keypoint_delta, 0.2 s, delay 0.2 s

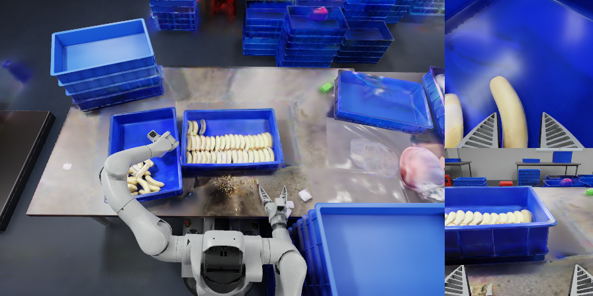R 285 1208 475, 3 35 94, 100 -1 -3, 119. L -380 1279 742, -41 85 34, 64 -1 77, 49. Camera 1330, 1 86 51, 100 -2 0

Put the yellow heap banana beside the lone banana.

R500500500504500500496500500 L496510500474502469524501529
